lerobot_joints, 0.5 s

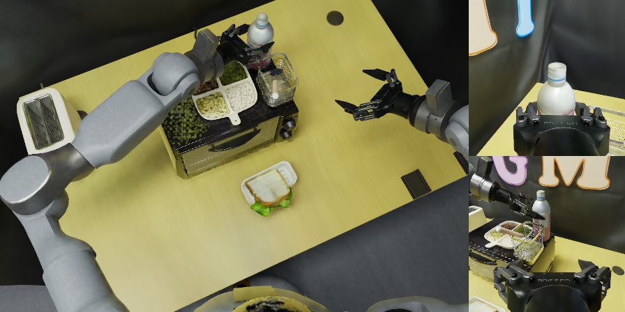R joints -127 -6 85 107 78 -22 -25, 536 -263 341, 63 60 -50, 69 -72 0, 101. L joints -9 -56 52 -80 -78 24 3, 703 -80 314, 58 -71 -40, -77 -63 0, 65. Camera 84 35 1249, 31 -2 -95, -7 -100 0
{"right_j1.pos": -126.6, "right_j2.pos": -5.8, "right_j3.pos": 84.8, "right_j4.pos": 107.5, "right_j5.pos": 77.7, "right_j6.pos": -21.7, "right_j7.pos": -24.9, "right_grip.pos": 99, "left_j1.pos": -9.2, "left_j2.pos": -56.3, "left_j3.pos": 52.3, "left_j4.pos": -79.7, "left_j5.pos": -77.9, "left_j6.pos": 23.6, "left_j7.pos": 3.1, "left_grip.pos": 64}

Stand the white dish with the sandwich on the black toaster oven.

{"right_j1.pos": -126.6, "right_j2.pos": -5.8, "right_j3.pos": 84.8, "right_j4.pos": 107.5, "right_j5.pos": 77.7, "right_j6.pos": -21.7, "right_j7.pos": -24.9, "right_grip.pos": 100, "left_j1.pos": -9.4, "left_j2.pos": -56.3, "left_j3.pos": 52.5, "left_j4.pos": -79.2, "left_j5.pos": -77.9, "left_j6.pos": 23.6, "left_j7.pos": 3.9, "left_grip.pos": 86}
